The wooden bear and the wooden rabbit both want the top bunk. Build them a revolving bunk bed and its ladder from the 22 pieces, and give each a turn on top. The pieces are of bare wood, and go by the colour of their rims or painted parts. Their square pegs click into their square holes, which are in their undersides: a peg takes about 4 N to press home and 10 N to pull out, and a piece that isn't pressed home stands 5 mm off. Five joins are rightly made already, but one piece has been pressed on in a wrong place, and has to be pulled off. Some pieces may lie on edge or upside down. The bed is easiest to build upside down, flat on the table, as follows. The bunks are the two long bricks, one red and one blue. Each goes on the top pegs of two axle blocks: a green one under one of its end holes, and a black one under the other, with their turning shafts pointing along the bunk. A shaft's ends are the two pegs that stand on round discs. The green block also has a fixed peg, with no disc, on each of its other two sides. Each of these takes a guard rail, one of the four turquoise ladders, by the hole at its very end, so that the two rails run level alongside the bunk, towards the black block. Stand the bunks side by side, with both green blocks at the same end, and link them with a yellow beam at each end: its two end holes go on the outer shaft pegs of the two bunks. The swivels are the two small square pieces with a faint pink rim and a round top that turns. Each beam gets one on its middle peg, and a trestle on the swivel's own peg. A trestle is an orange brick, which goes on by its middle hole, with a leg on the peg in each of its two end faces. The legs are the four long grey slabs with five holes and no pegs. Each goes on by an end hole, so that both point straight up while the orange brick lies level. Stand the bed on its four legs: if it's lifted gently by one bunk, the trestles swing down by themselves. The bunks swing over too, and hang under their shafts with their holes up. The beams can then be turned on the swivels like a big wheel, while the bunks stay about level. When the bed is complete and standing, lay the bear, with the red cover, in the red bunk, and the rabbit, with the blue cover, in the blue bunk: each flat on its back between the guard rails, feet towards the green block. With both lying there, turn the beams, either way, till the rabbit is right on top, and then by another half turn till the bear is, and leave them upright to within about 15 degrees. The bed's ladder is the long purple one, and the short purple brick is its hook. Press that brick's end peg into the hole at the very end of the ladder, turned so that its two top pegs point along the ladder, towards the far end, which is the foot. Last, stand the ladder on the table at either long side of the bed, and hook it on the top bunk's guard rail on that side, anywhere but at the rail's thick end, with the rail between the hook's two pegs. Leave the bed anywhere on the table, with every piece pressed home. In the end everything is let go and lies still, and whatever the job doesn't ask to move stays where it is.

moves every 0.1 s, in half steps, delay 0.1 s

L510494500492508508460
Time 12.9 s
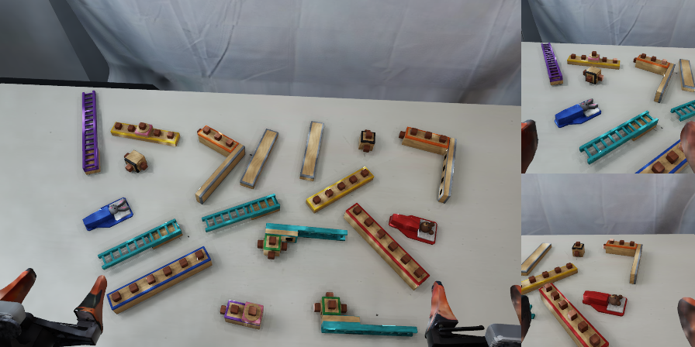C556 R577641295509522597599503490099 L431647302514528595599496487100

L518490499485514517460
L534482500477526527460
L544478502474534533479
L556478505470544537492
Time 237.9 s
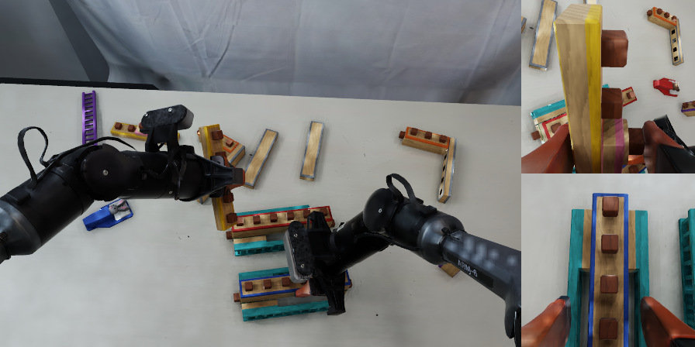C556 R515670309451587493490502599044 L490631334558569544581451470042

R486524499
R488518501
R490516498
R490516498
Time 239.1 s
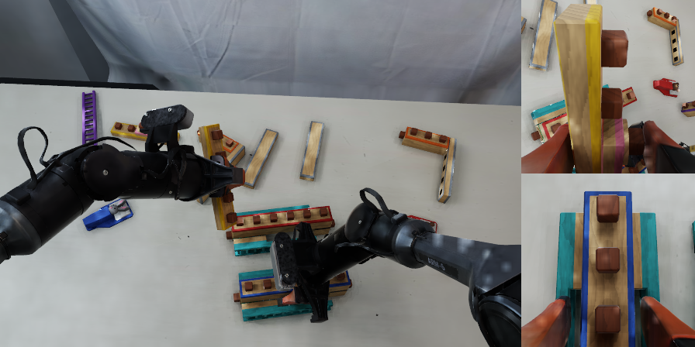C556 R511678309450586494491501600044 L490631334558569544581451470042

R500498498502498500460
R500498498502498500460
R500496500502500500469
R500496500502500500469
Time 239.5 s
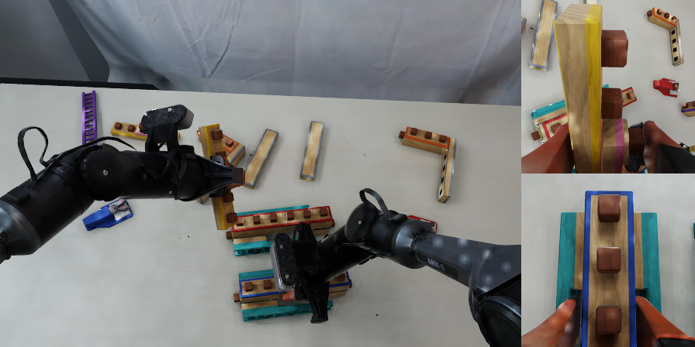C556 R511678309450586494490501600031 L490631334558569544581451470042

R500498500500500500469
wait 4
L494488494506508508490
L488476491513518515490
L477466485523532531490
L469458481530542541490
R500480500 L463464482534546548490
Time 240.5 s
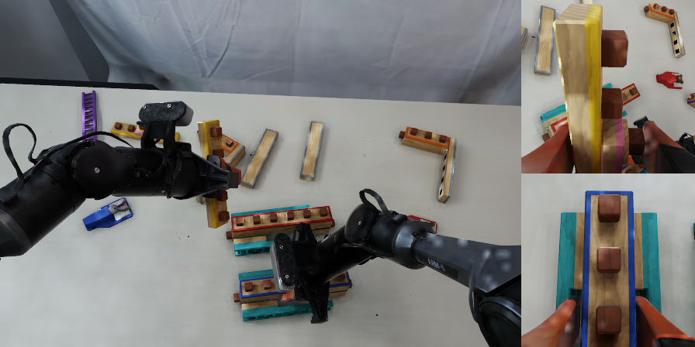C556 R511678309450587494490501600031 L488628333557570543582461458042

R498464500 L457474484534548552490
R512438505500512500490 L457488490533548557490
R525418515500524498490 L456496492531548559490
R549414524498544494490 L460508498527548559490
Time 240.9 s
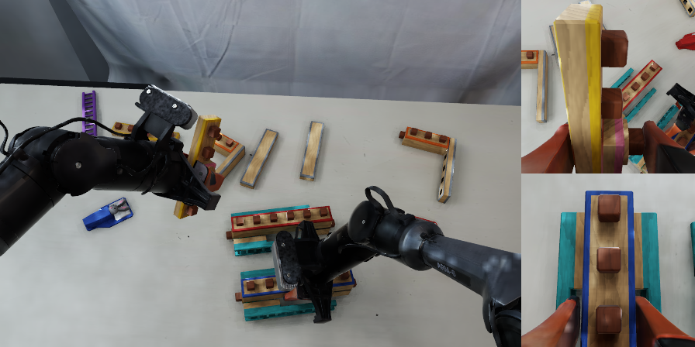C556 R513671308451587496494501600031 L480624331546577543571497430042

R572416533498558492490 L462516500525548559490
R584426532498568492490 L470526501523552559490
R587432530500570492490 L476536503521554559490
R589440522500572494490 L484548505517556559490
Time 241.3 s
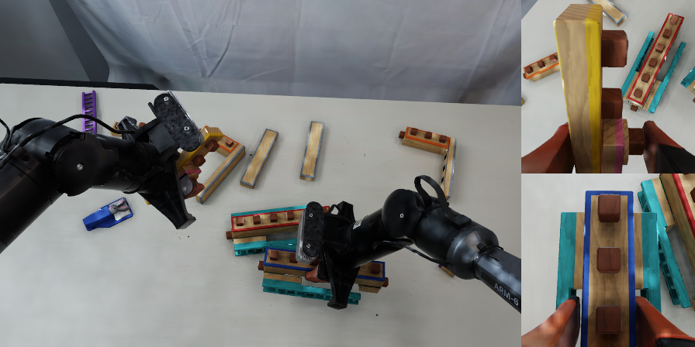C556 R525658313457590512528501596031 L475626331534583544545526415042

R591446516500572496490 L488558507513556557490
R591450512502574498490 L492568506511558558490
R589452510506574500490 L494576502509560558490
R580460508506566502490 L498582502507562556490
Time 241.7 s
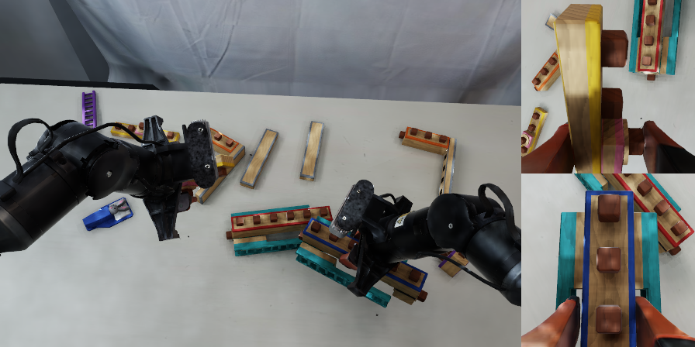C556 R538651314466591526560499580031 L474633332525588541511540409042

R570464509508560502490 L502584502504562552490
R514494509502514502490 L506588500504564548490
R462522510498474500490 L508592496502566548490
R428542507496444500490 L510596492500568546490
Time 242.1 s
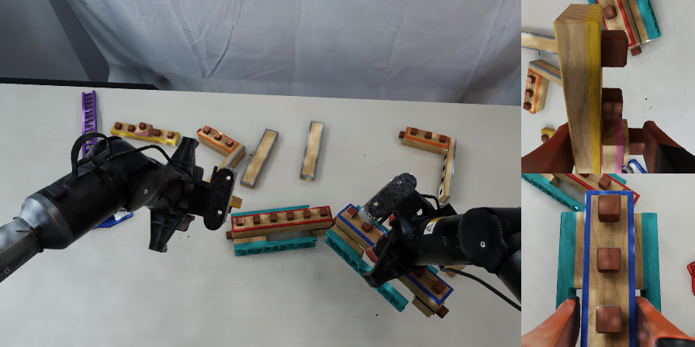C556 R546649314473591532575499566031 L474648331513592536463539416042

R410550508496434502490 L509598488500568544490
R406548508500432508490 L509600482498568542490
R402546509504432510490 L507600478496570542490
R402548505507432512490 L505598472496570540490
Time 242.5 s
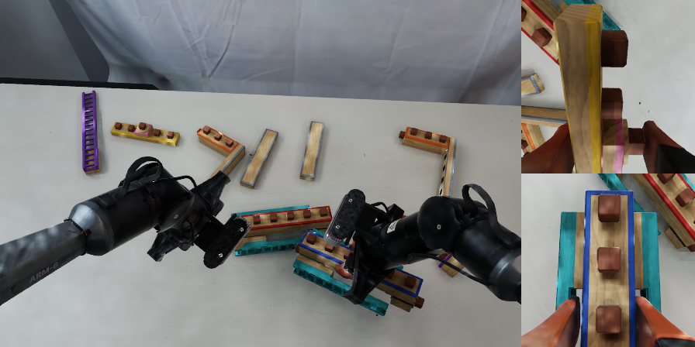C556 R532659312462592513543505590031 L476663329506595531427526436042

R402552501507434512490 L503596470494570538490
R410552498507440514490 L499586470494564534490
R418550496509446514490 L497578472493558530490
R432542497509458512490 L495566474495548526490
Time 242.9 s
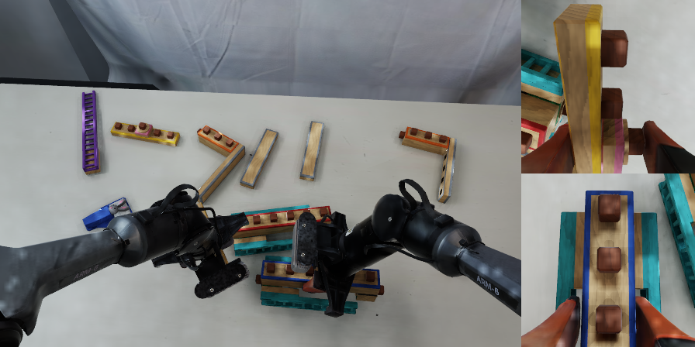C556 R519668309456590499511506599031 L477675325501596527408511463042

R440536501509466512490 L495558476495542522490
R452528504506478510490 L493550482497532518490
R460524508506488508490 L491546484497526514490
R468520509504496504490 L492542490496516510490
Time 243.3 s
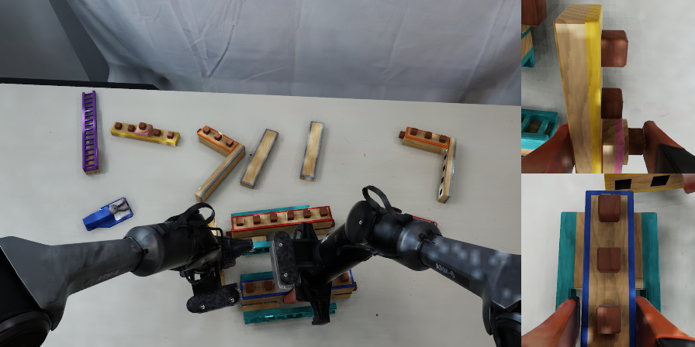C556 R511675306452588492490504599031 L477684322498597526401502484042

R473516513 L492540492498508508490
R481510515 L494528494498506508490
R487502515 L492520494498504508490
R491500514 L492512494498502506490
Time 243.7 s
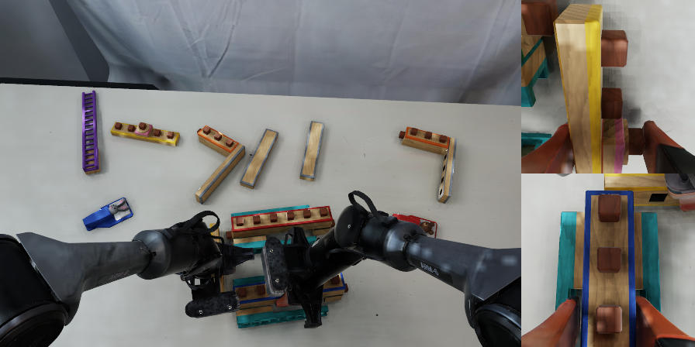C556 R508678306452588492489504599031 L477687322498597526401501487042

R491500514 L492512494498502506490
R491500512 L492510494498502506490
R491498512 L492510494498502506490
R492498510 L492510494
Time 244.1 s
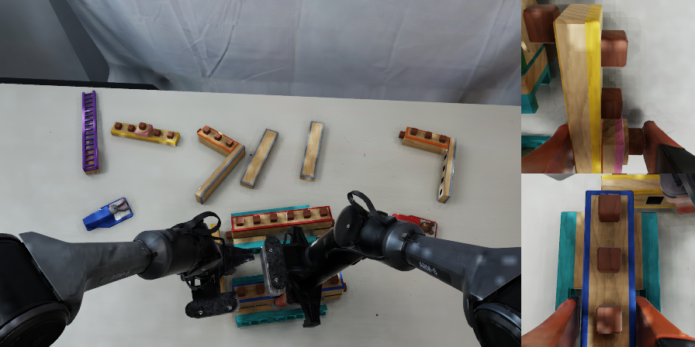C556 R508678307452587493490503599031 L477688321497597526401500488042

R496498508 L494506496
L496504496
L496502498
hold
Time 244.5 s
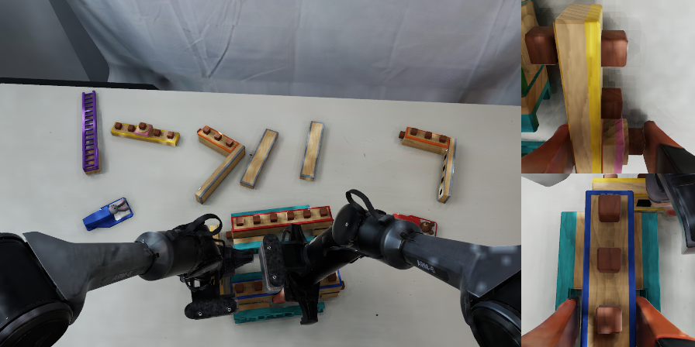C556 R507678308452587493490502600031 L477688321496597525401499489042

hold
R500500500502500502490
R500500500504498502490
hold
R504502496
R502502494
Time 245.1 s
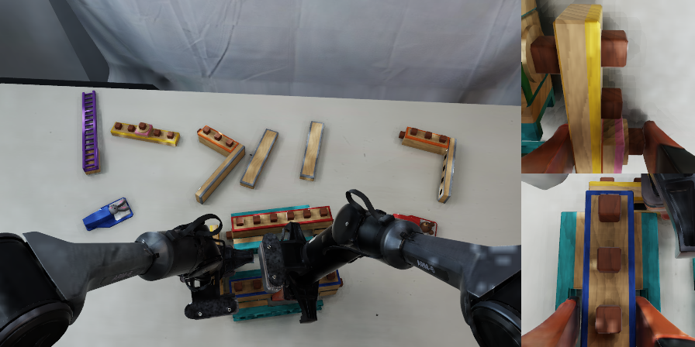C556 R507677309451587495490500599031 L477688321496597525401499489042

R500500496
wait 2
R498500498
R496500498
R494500498
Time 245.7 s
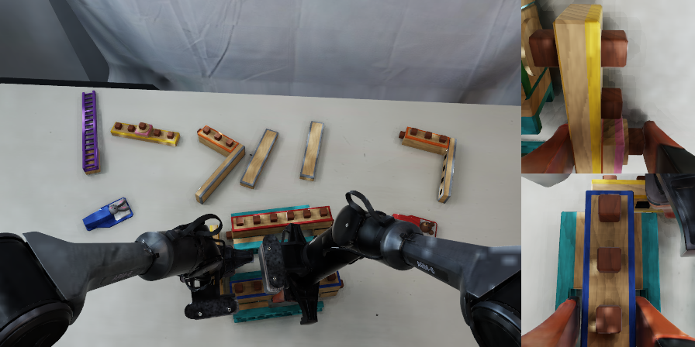C556 R507678308451587494489500599031 L477688321496597525401499489042

R494502498
R496502500
hold
hold
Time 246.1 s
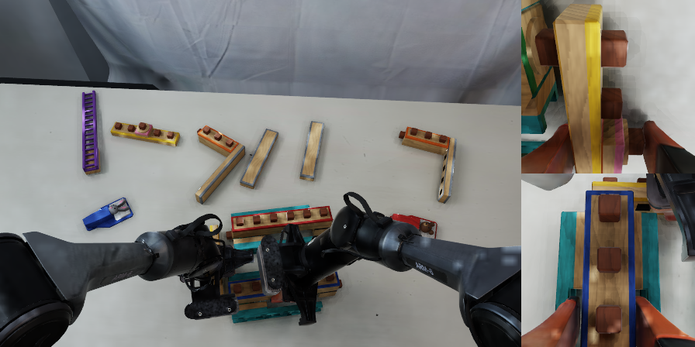C556 R506678308451587495489500599031 L477688321496597525401499489042

hold
R492500498 L500500500
R488500499 L502500500
R484498499 L506498504502498498490
R480496497 L512496505502498494490
R478496499500498502490 L523494511504498490490
R478494501500496504490 L533490516507498486490
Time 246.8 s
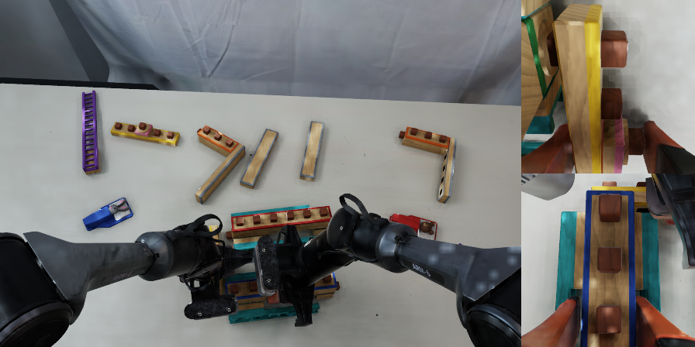C556 R505678308451587495490500600031 L477688321496597525401499489042

R478492501500498504490 L535488518507496486490
R476490497500502506490 L541486522509496482490
R476490499 L541486520509496482490
R476490499500498504490 L541486520507496482490
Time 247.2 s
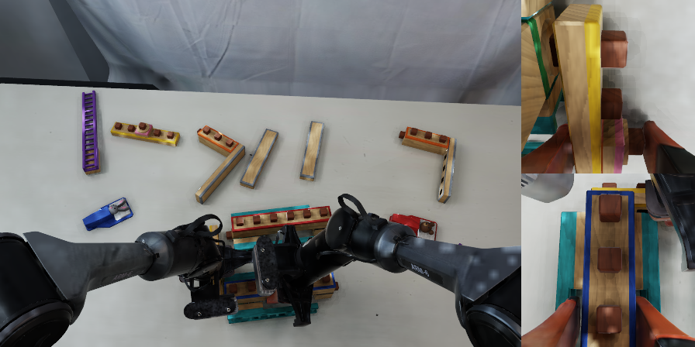C556 R504678308451587495491500600031 L477688321496597526401499489042

R478490499 L543486520507496482490
R478490501500494506490 L545486520509496480490
R478488499500496506490 L545486520509496480490
R480490497 L545486520507496480490
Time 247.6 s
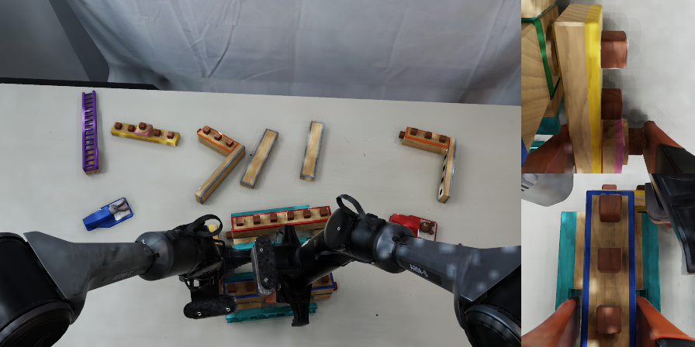C556 R504678308451587495491500600031 L477688322496596526401499489042

R484492499500498504490 L533488514505496486490
R490494498 L524492509504496490490
R492496498500498502490 L520494507502498492490
R494496498 L514496503502498494490
R496498498 L510496502500498496490
R500498498500498500490 L506498498500498498490
R502500498 L502500496498498500490
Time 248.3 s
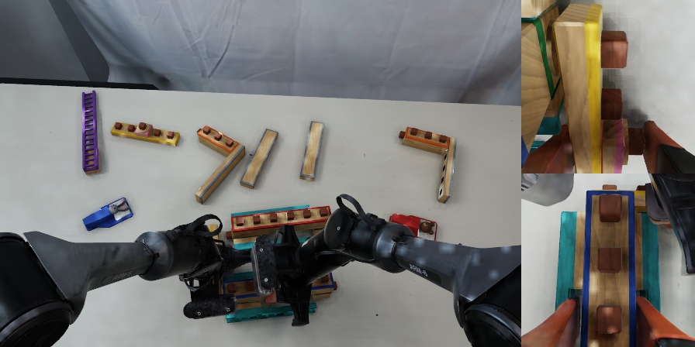C556 R504678308451587495491500600031 L476688322496596526401498490042

R504500500 L500500496
R506502500 L498502494498498500490
R506502500 L500502496
R504502498 L500502496
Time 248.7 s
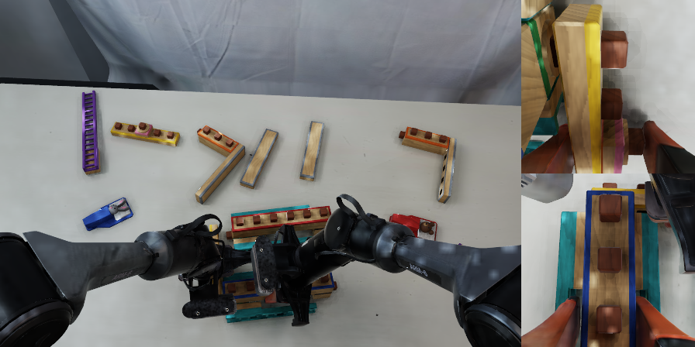C556 R504678308450587495491500600031 L476688322496596526400498491042

R504502498 L500502494
R504502498 L500502496
R504500498 L502502496
R504500498 L500502496
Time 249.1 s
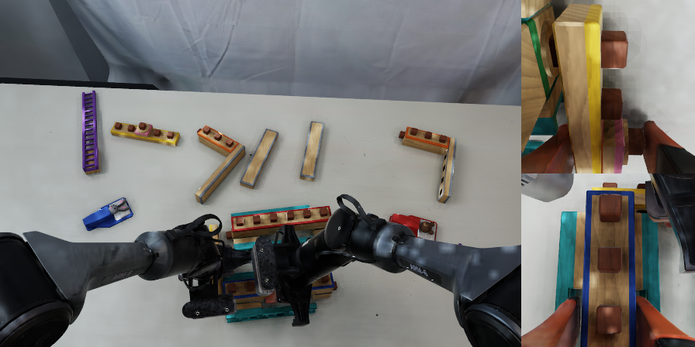C556 R504678308450587496491500600031 L476688322496596526400498491042

L500502496
L500502496
L500502496
L500502496
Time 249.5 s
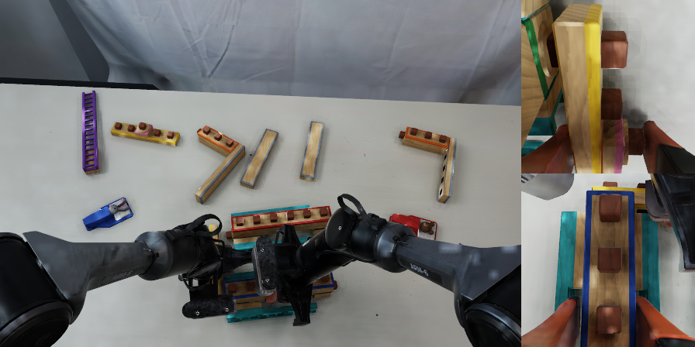C556 R504678308450587495490499599031 L476688322496596526400498491042

L500502496
R500502496 L502502496
R496502496500502500490 L502500496
R492500494 L508498500500496496490
R488498495 L512498501502496494490
R486496499500502502490 L518496505502496492490
R482496499 L522494509504496490490
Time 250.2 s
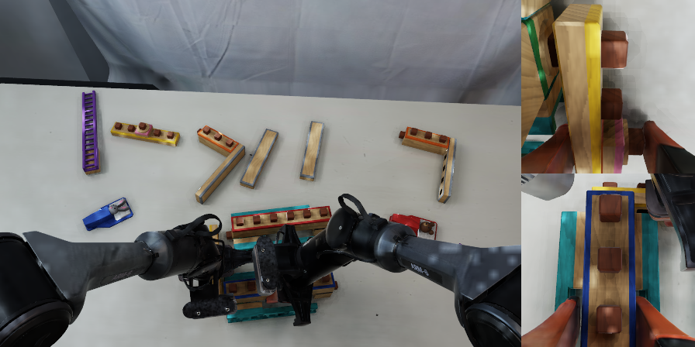C556 R504678308450587495490500600031 L476688322496597526401498490042

R480494499500500504490 L527492511505496488490
R478494501 L527492511505496488490
R476492499 L533490514505496486490
R474490497500504504490 L537488516507496486490
R474490497500506506490 L537488518507496484490
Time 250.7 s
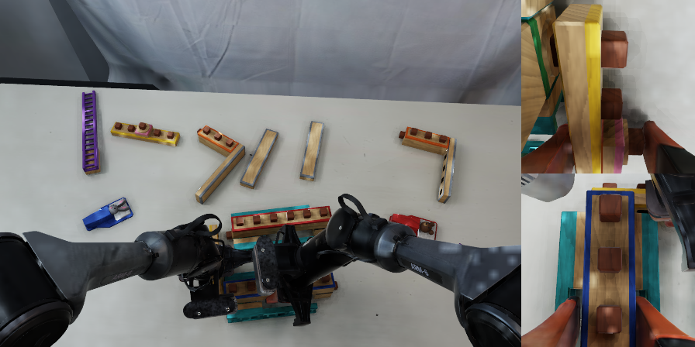C556 R504678308450587495491500600031 L476688321496597526401499489042

R474490497500502506490 L537488516507498486490
R474492499 L537488516507498486490
R476490501 L537488516507498486490
R476490499 L537488516507498486490
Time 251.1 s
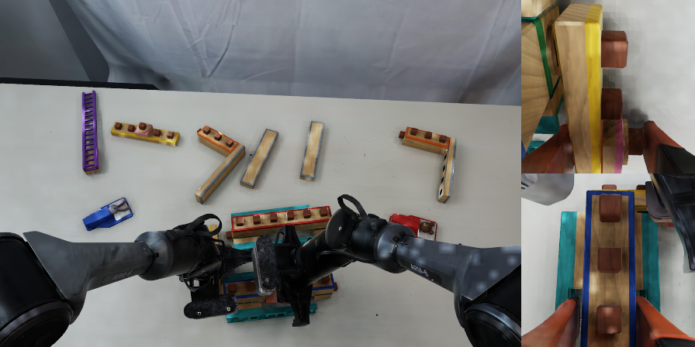C556 R504678308450587495491500600031 L476688321496597526401499488042

R476490499 L537488516507498486490
R478492501 L537488516507498486490
R478492501 L533488516507500486490
R478490501 L533488516507500486490
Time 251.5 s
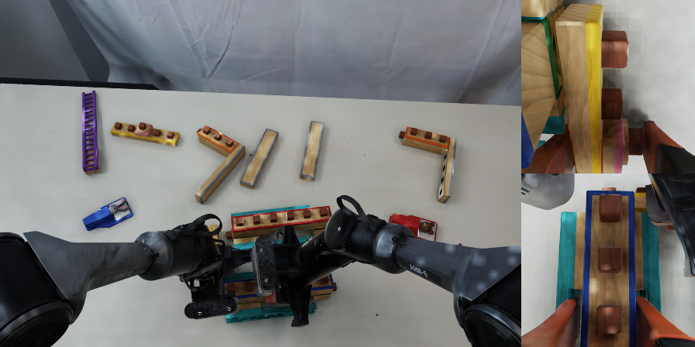C556 R504678308450586496491500600031 L477688321496597526401499488042

R480490501 L533488516507500486490
R480490501 L533488516507500486490
R478490499 L535488516507500486490
R478490499 L539488518507500486490
R482492499 L529490515505498488490
R488494501500500502490 L523492511506498492490
R490494500 L518494509504500494490
R494496500 L512496505502498494490
R496498500 L508498504502498496490
R500498500 L502498502500498498490
R502500500 L500500500500498500490
R502500500
R504498500
hold
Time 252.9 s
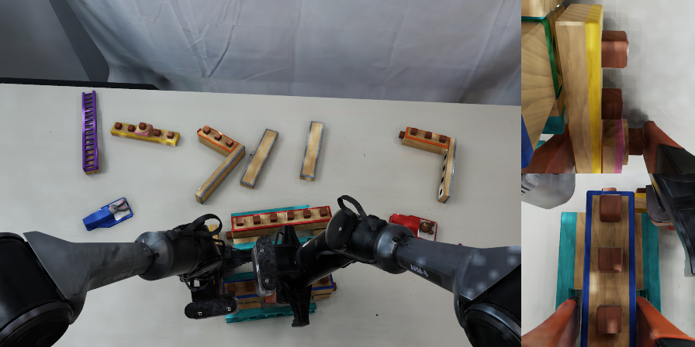C556 R504678308449586496491500600031 L477688321496597526401499488042

hold
hold
hold
hold
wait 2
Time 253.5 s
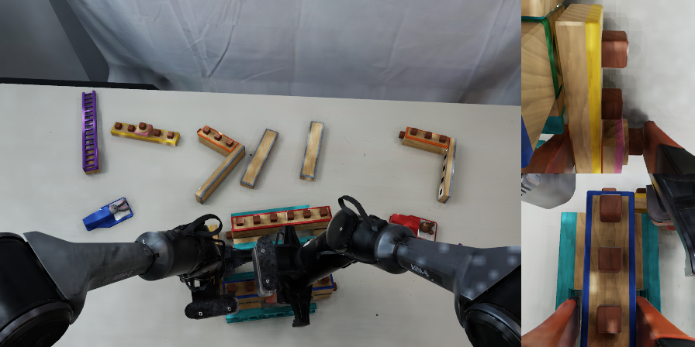C556 R504678308449586496491499600031 L477688321496597526401500487042

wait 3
R500500500
R498500500 L498500500
R498500500500500500515
R498500500500500500515
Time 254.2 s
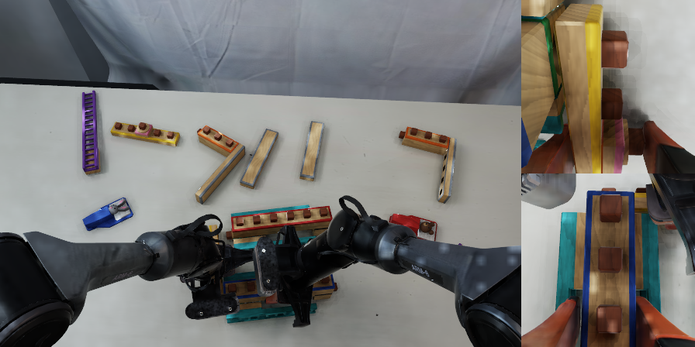C556 R504678308449586496491500600032 L477688321496597526401500487042

R500500500500500500512
R502504506
R502506506
R502506506
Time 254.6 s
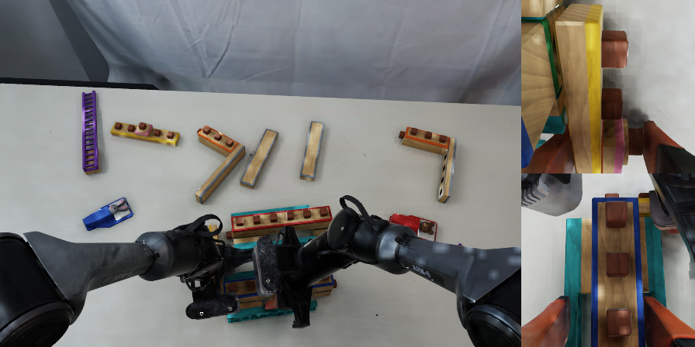C556 R504677307448585495491501600045 L477689321496597526401500486042

R502506506
R510486508
R520468509502500500500
R539432512
R553402514
R547410556
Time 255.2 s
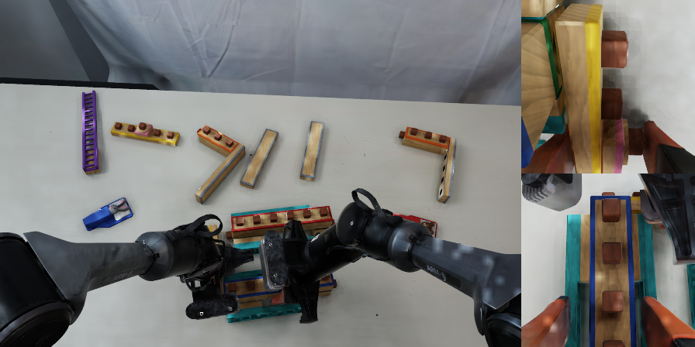C556 R507671308448585496491499600045 L477689321496597526401500486042

R537434598500498496500
R522478619
R511514618498496494500
R506536594496496496500
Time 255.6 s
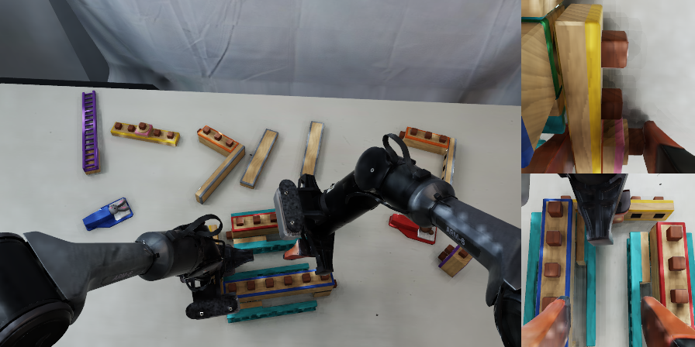C556 R512661325448585497491497600045 L477689321496597526401500486042

R506538576496496496500
R507534556
R506530544
R501528526
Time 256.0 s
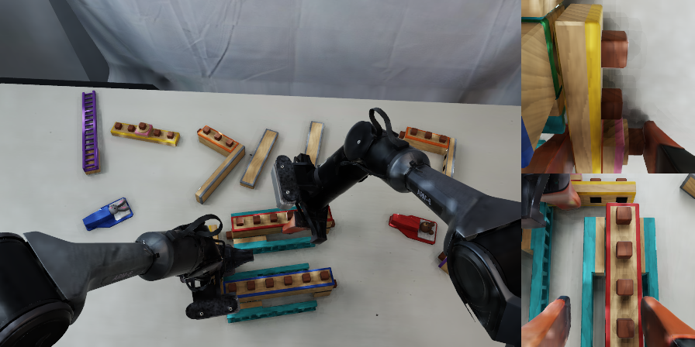C556 R512666338449586496490499600045 L477689321496597526401500486042

R497526514
R498518506
R500510504
R500504504
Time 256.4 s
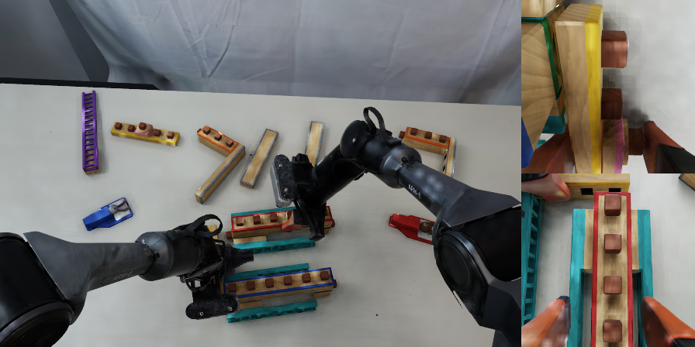C556 R511670340450586494490501599045 L477689321496597526401500486042

R498504504
R498504504
R498502504
R500502504
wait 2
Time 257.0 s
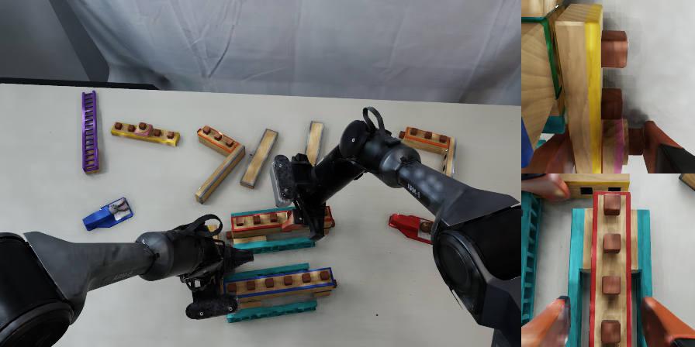C556 R511670340450586494489500599045 L477689321496597526401500486042

hold
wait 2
R492516500
R486528501
R484534501502500498500
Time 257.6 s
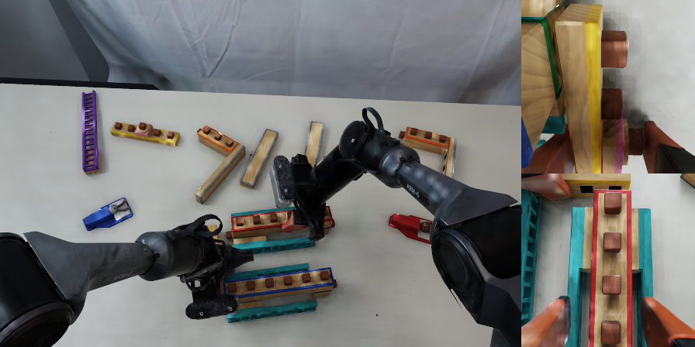C556 R511672340450587494489500599045 L477689321496597526401500486042

R486524499
R488520497
R490518494
R490520492
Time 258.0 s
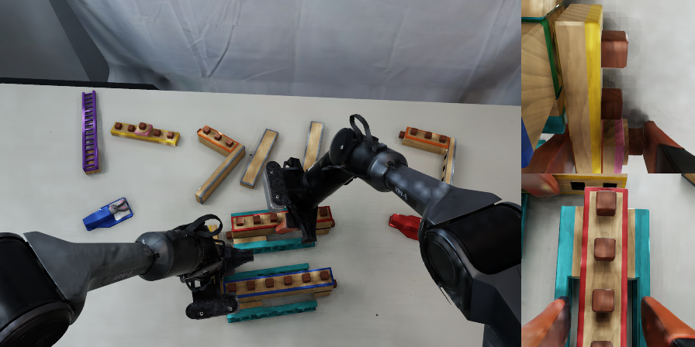C556 R509675341451587496488498599045 L477689321496597526401500486042

R490520492
R492518492
R492518492
R494516490
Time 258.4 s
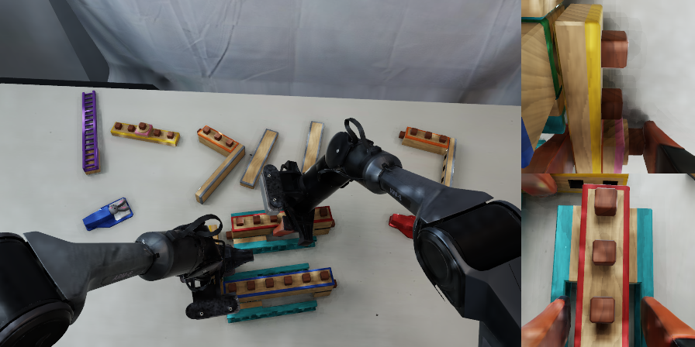C556 R508678341451587496488498599045 L477689321496597526401500486042

R496512490
R498508490
R500506490
R500504490
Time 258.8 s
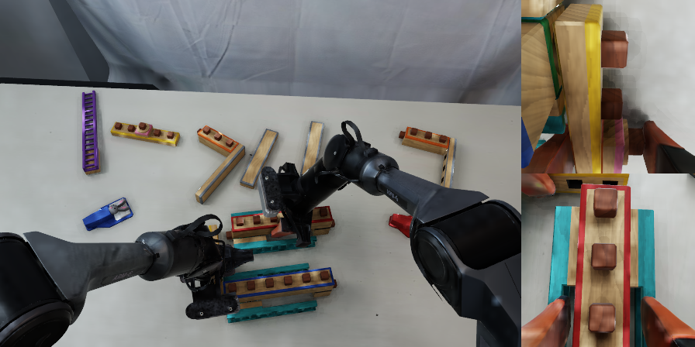C556 R507679341451587496488498599045 L477689321496597526401500486042

R500504492496502500460
R500504492496502500460
R500502494496502500469
R500502494496502500469
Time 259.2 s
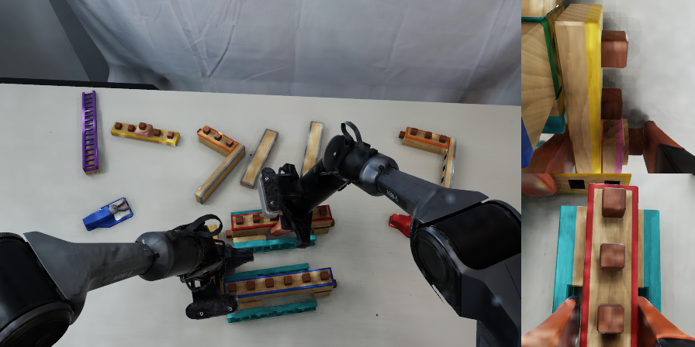C556 R507679340451587495488499599032 L477689321496597526401500486042

R500502496498502500469
R500502496
hold
hold
hold
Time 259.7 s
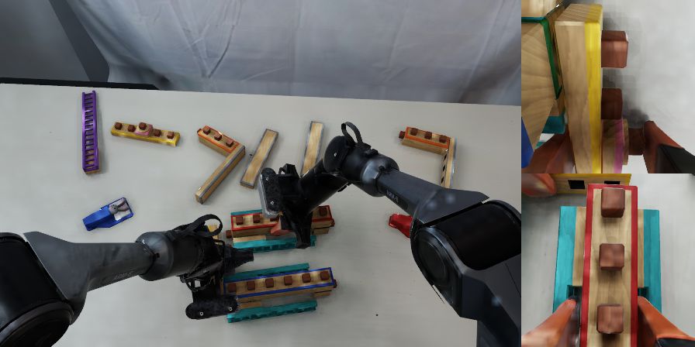C556 R507679340451587496489498599032 L477689321496597526401500486042

hold
R494500500500498500490
R488498503502498498490
R482498505
R480496505502496498490
R484496505504494498490
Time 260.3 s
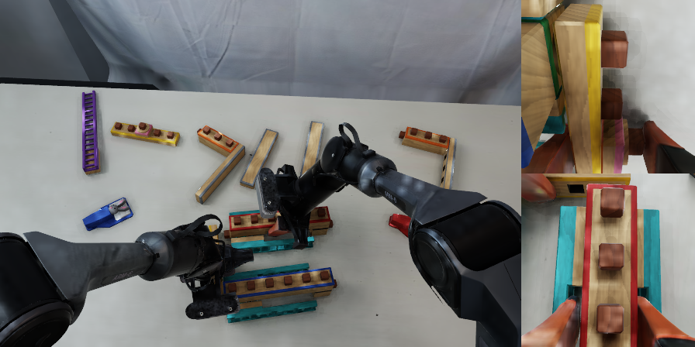C556 R505679340451587496490499599031 L477689321496597526401500486042

R488498507504494498490
R490496506504494498490
R490496506504494498490
R494498506504494500490
